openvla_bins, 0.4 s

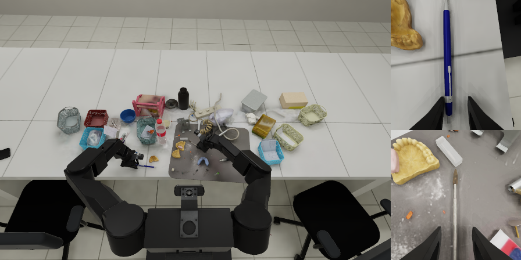R 26 96 1380, -47 20 86, 58 -67 47, 35. L -353 213 1304, 36 61 71, -14 79 -60, 27. Camera 1212, 3 -57 -82

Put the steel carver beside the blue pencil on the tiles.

128 129 132 127 127 128 91 112 119 100 130 129 128 74
